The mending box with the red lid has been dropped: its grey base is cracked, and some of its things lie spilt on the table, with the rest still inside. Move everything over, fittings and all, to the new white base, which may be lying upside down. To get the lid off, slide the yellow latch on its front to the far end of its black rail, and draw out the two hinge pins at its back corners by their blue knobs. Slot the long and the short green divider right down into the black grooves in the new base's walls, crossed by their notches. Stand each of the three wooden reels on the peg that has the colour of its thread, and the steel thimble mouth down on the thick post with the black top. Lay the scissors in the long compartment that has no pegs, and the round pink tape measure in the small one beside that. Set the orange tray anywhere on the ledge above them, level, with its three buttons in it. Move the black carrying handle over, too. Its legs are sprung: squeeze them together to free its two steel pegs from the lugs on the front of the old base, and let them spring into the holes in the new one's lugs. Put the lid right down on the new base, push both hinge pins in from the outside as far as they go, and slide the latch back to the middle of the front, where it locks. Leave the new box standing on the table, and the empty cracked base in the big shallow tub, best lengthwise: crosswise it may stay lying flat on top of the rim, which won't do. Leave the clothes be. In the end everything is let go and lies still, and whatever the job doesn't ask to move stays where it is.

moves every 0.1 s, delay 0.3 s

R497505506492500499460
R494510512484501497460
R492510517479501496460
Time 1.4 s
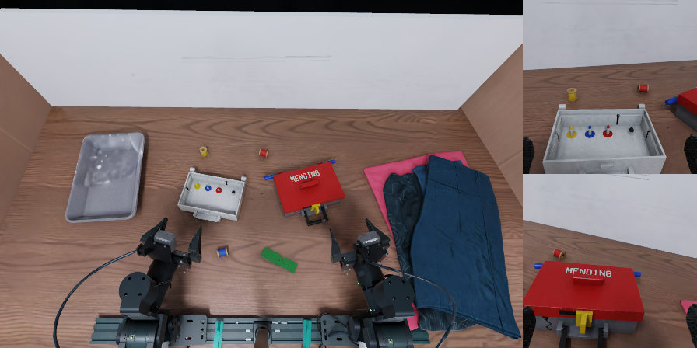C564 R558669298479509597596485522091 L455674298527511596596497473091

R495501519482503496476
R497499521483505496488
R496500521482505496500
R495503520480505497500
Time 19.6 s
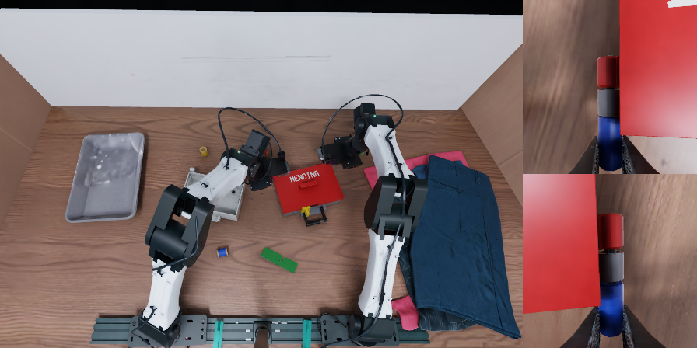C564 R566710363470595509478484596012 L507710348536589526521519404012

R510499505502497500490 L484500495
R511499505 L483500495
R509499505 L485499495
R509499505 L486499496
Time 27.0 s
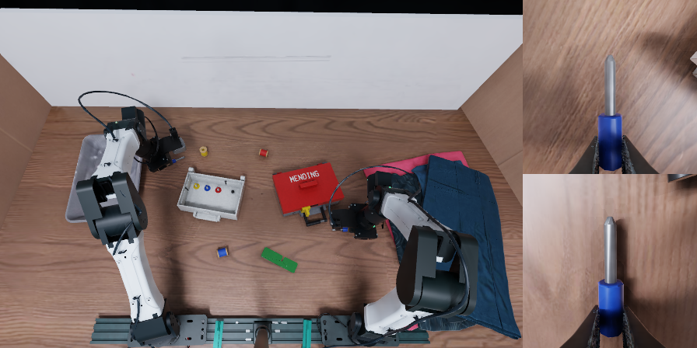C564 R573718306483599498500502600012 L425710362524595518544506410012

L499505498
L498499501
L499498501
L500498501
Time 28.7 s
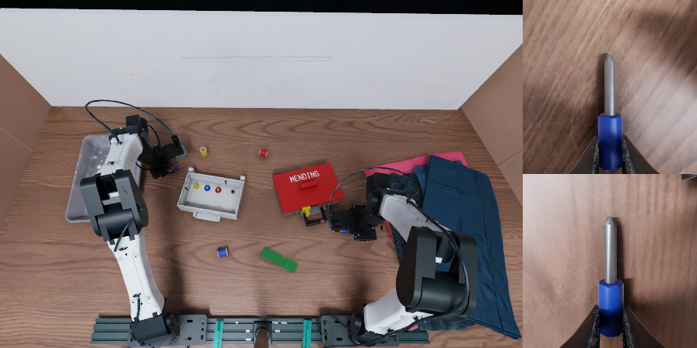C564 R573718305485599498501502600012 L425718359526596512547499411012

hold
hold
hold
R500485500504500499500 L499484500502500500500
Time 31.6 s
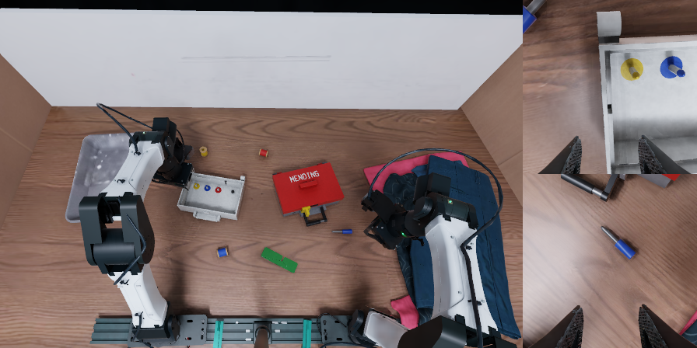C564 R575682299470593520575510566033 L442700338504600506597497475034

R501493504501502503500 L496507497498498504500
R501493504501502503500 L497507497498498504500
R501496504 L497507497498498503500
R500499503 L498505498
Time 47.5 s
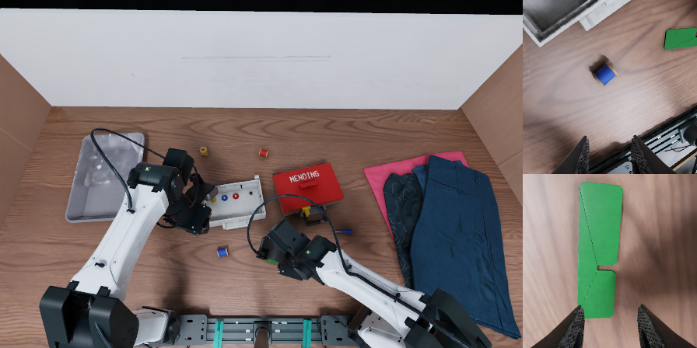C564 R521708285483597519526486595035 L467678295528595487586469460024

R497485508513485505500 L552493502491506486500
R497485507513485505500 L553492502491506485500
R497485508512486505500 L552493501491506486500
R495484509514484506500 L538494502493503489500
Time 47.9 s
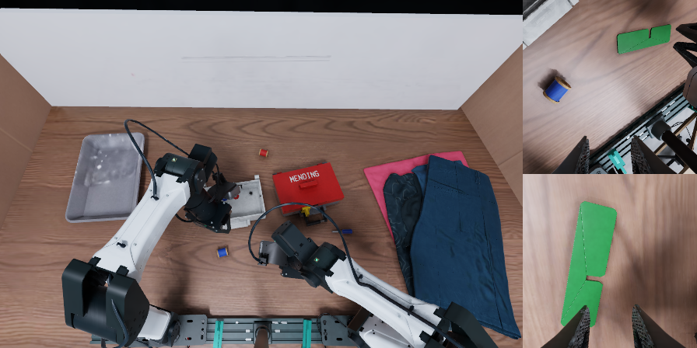C564 R519705286474592528511474596025 L482677294539589475578454457024

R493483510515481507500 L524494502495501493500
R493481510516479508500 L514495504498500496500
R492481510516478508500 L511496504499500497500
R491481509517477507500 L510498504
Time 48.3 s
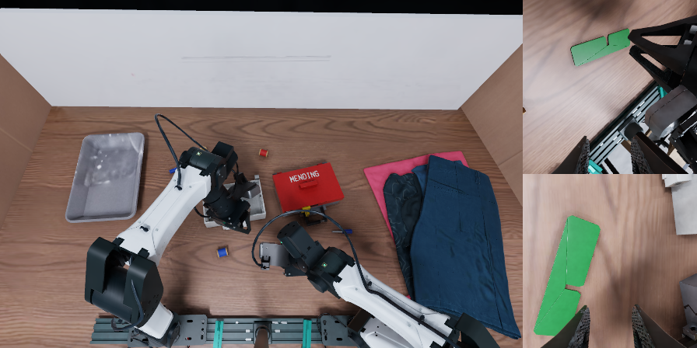C564 R517701290464586536500461592025 L493676294545583466570444457024

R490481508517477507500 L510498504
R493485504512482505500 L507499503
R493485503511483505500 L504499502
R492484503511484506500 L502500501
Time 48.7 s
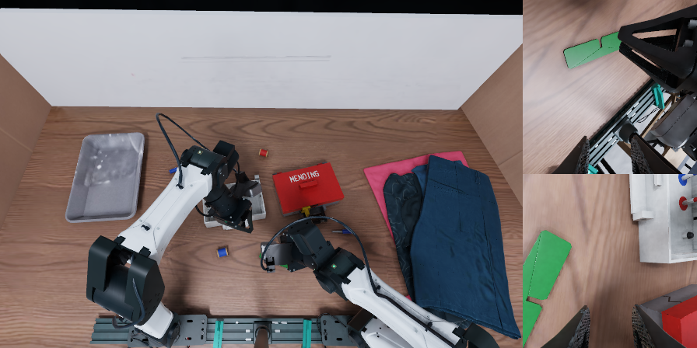C564 R515698294452577541489448585025 L494675294546582466570443457024

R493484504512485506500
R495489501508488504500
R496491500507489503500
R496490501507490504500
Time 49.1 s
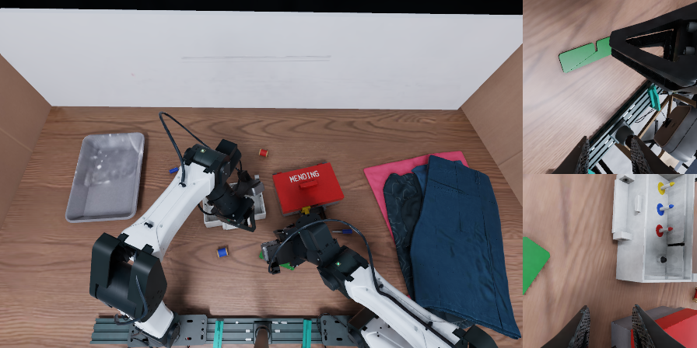C564 R513694297442570542480438576025 L495675295547581465569441457024

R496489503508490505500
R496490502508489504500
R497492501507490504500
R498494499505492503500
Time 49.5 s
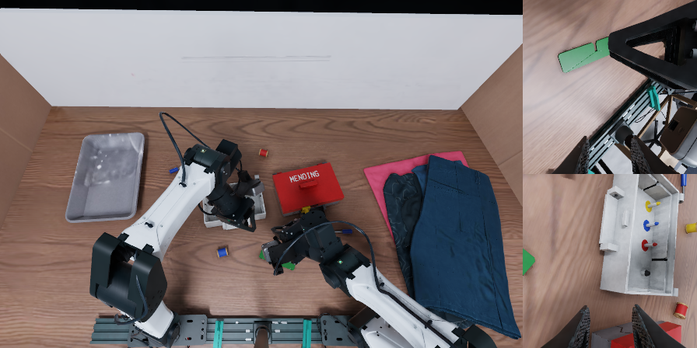C564 R511692298435564541475431568025 L495675295547581465569441457024

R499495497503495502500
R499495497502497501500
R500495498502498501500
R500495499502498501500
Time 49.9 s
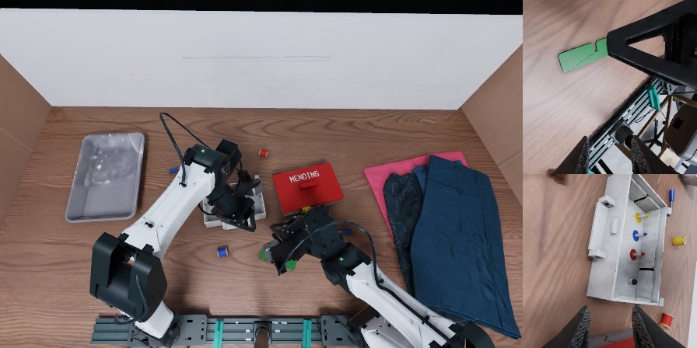C564 R510691299431561540473428564025 L495675295547581465569441457024

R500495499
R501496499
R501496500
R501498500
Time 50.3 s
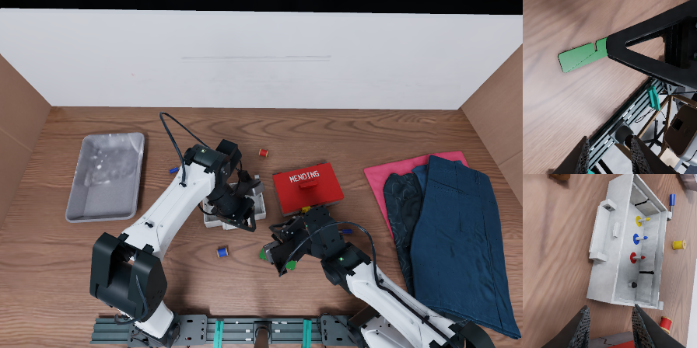C564 R510691298431561539471427563025 L495675295547581465569441457024

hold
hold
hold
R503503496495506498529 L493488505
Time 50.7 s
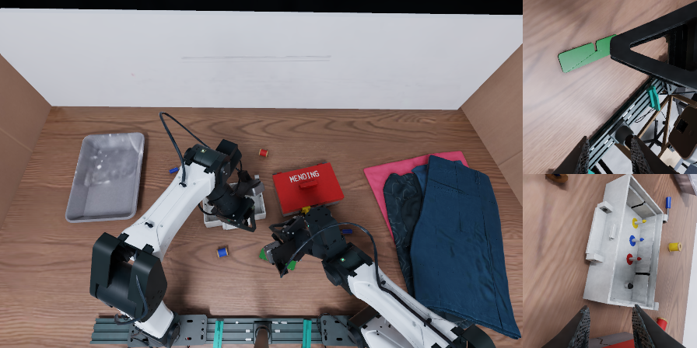C564 R510690298430559539472426561025 L495675295547581465569441457024

R506506493490511496529 L485476510
R505504497492511497513 L487479510
R504502499492514497500 L491490509503500499500
R505502498490517495500 L495500503
R505501497488519494500 L495501501
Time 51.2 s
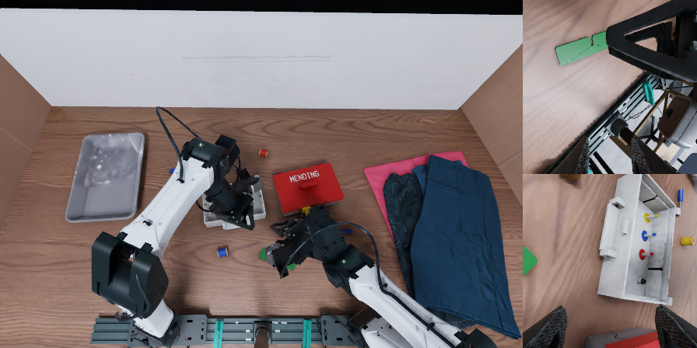C564 R512692296434565538472432568053 L493669296548581465569441458024

R504496501490522495500 L495501501
R504494503490523496500 L495500501
R504495503490523496500 L496500501
R504496504490523495500 L497500501
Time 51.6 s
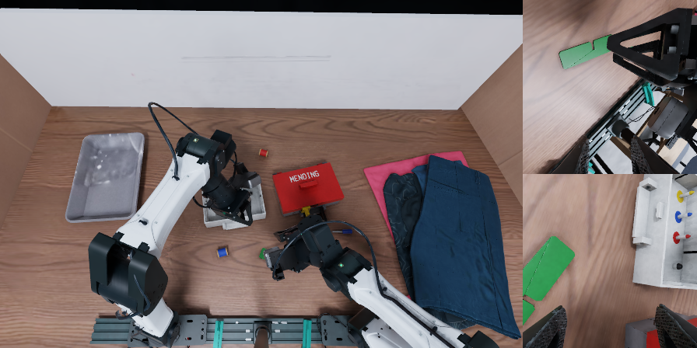C564 R514696291444575535475445580053 L493669297548581465569441458024

R502498503489523495500 L498500500
R502499503489523495500
R502499503489523495500
R501499503489523494500
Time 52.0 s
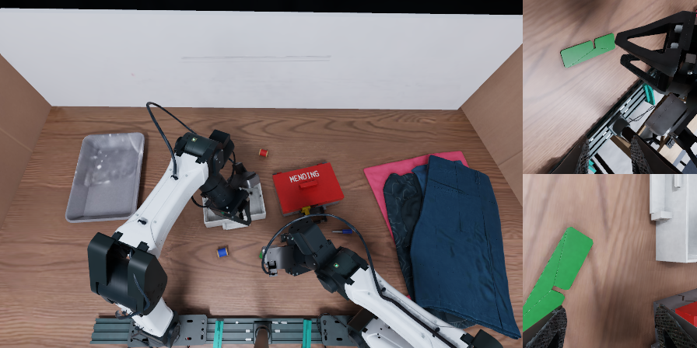C564 R517697289457584533488458590053 L492669297548581465569441457024

R500500502489523494500
R500500502489522495500
R500500502490522495500
R501505499490521495500
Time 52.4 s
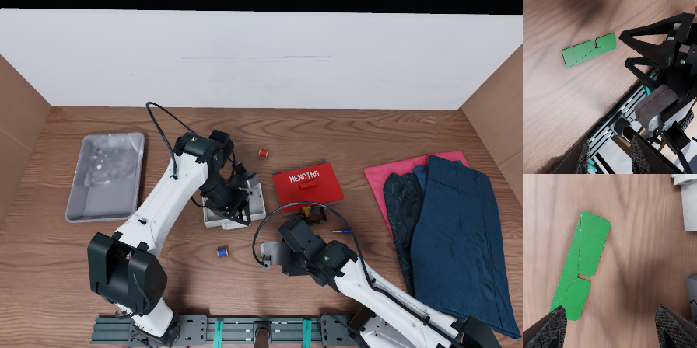C564 R519700287470592525503474597053 L492669297547581465569441457024

R501508498491520495500
R500508498493516496500
R497507501496512496500
R495506504497509497500
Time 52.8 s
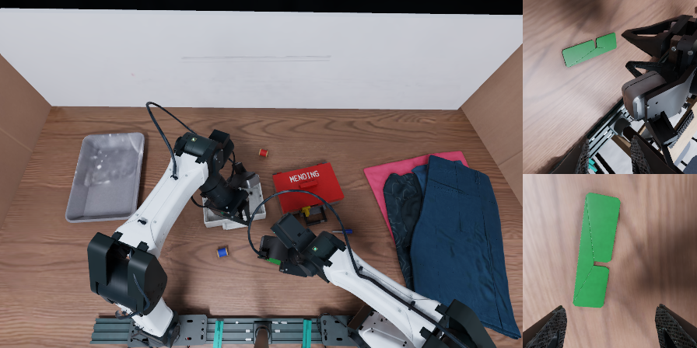C564 R521702285481597516521488597053 L492669297547581465569441457024

R495507504497507497500
R496506505498505497500
R496506505498505497500
R496505505498505497500
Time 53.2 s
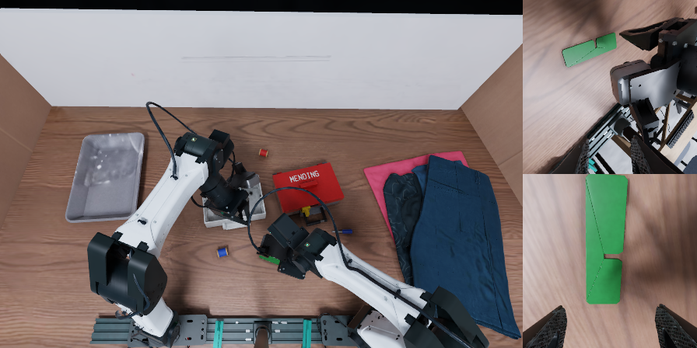C564 R522706283488599509532495595053 L492669297547581465569441457024

R496505505498505497500
R495503506500504498500
R495500506501503499500
R495498506
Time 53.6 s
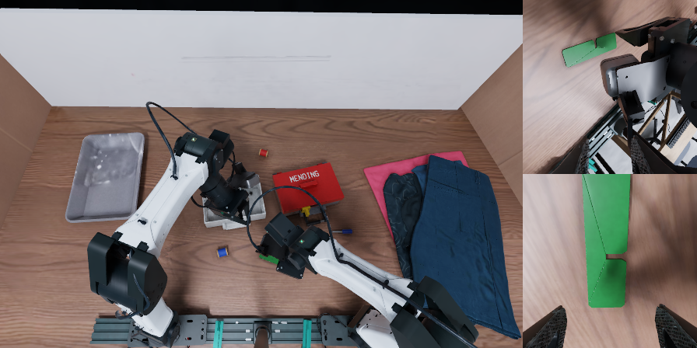C564 R522709283491599506535497594053 L492669297547581465569441457024

R495498506
R495498506
R495498506
R497499504
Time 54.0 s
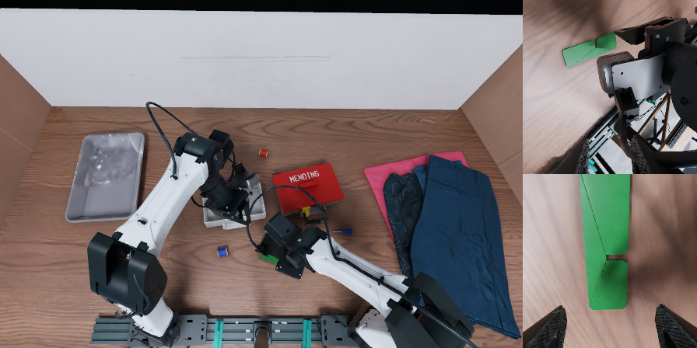C564 R523710283492599505536498593053 L492669297547581465569441457024

R498499502
hold
hold
hold
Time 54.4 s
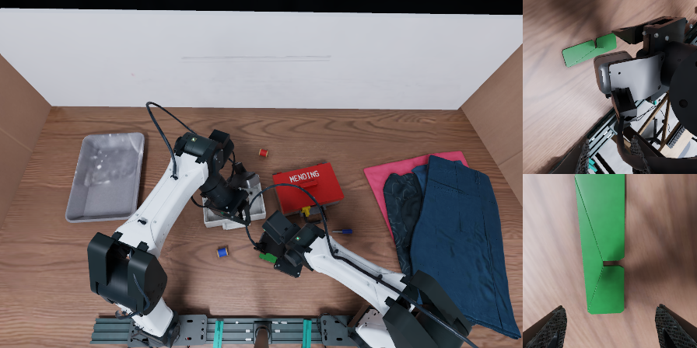C564 R521709284491599506537498593053 L492669297547581465569441457024

hold
hold
R499507498498499498500
R498514496497498497500
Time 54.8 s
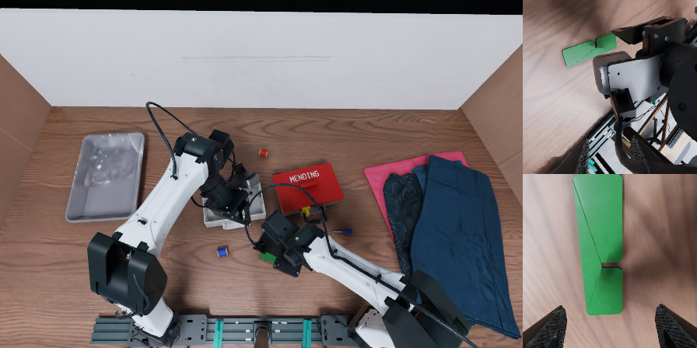C564 R521709284492599507537497593053 L492669297547581465569441457024

R499518495496498496500
R499516497497499497500
R499514499
R499511500499500499500
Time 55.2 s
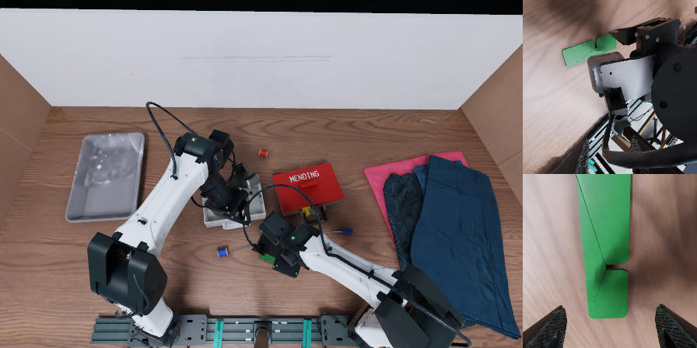C564 R521712283495600504536499593053 L492669297547581465569441457024

R500510499
R501510499498500498500
R501508499
R500508500
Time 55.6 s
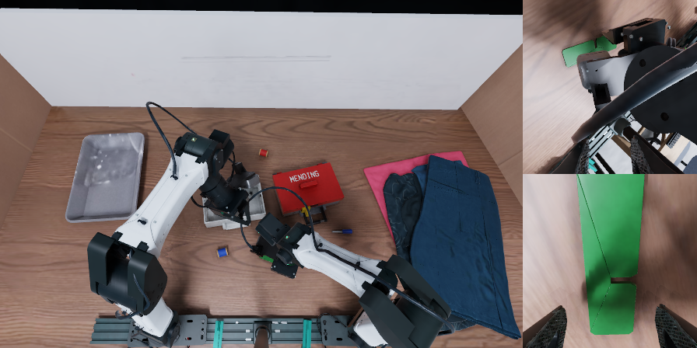C564 R521716283497600501535500594053 L492669297547581465569441457024

R499507501
R499506501
R500504500
R501503499
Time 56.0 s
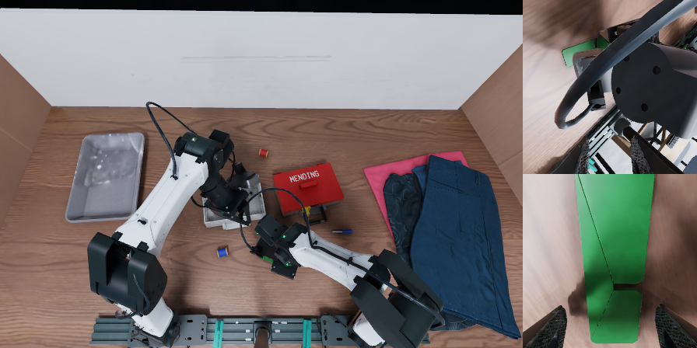C564 R521719283499600500535501594053 L492669297547581465569441457024

R501503499
R501503499
R501503499
R502503498
R503503497
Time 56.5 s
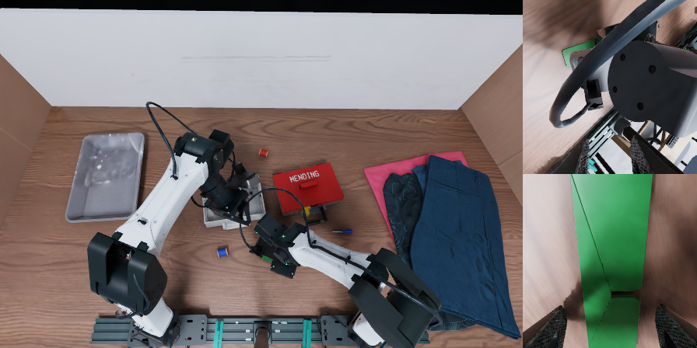C564 R521719283499600500535501594053 L492669297547581465569441457024

R503503497
R503503497
R503503497
R503503497
R503503497
R503503497
R503503497499500499477
R503503497499500499477
R503503497498500499489
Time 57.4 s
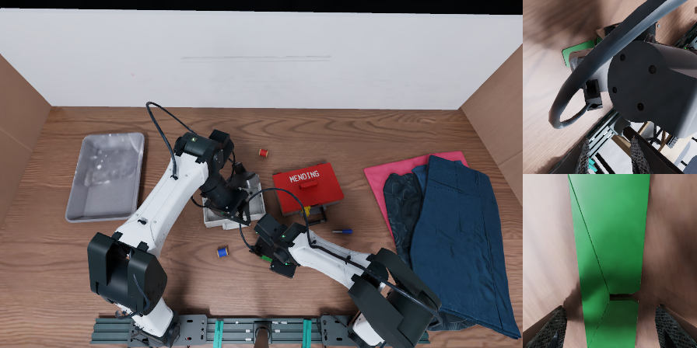C564 R520719283498600500535500594053 L492669297547581465569441457024

R503503497
R503503497
R503503497
R503503497499500499493
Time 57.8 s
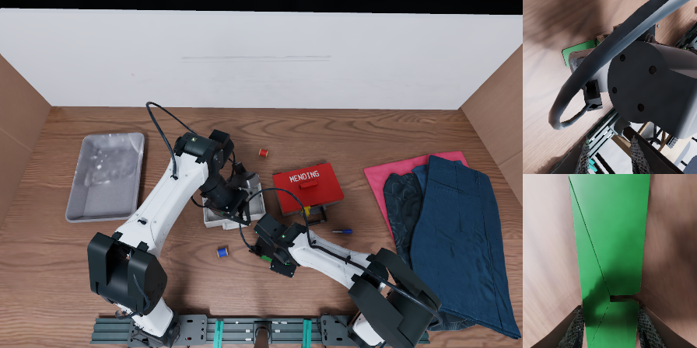C564 R520719284498600500535500594032 L492669297547581465569441457024

R503503497499500499493
R503503497499500499494
R503503498499500499504
R503503497
R503503497
R503503497
R503503497
R503503497
R503503497
R503503498
R503503497
R503503497
R503503497
R503503497
R503503498
R503503497
R503503497
R501497499500500500500
R499491501502500502500
R498486502503500504500
R497480503505500505500
R495474504506500506500
R493470507507500507500
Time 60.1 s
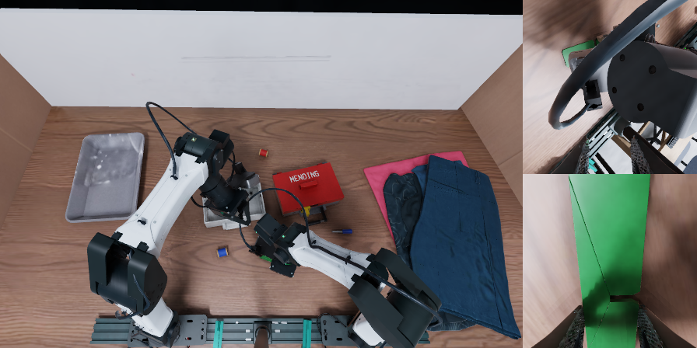C564 R520719283498600500535500594031 L492669297547581465569441457024

R492475507507500507500
R493481507506500506500
R494485506504500504500
R495486505504500503500
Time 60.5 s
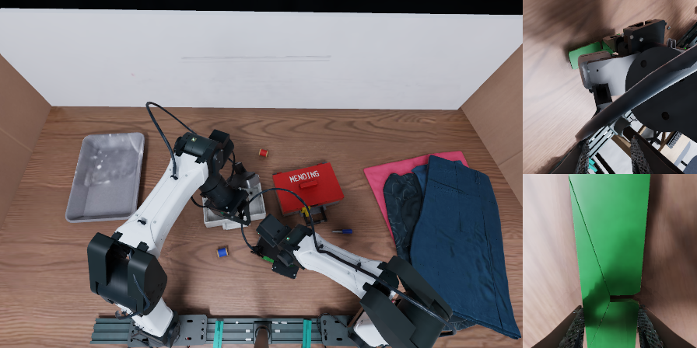C564 R521715283495600503535499594031 L492669297547581465569441457024

R494486506504500504500
R493486506504500504500
R494488506504500504500
R495491505503500502500
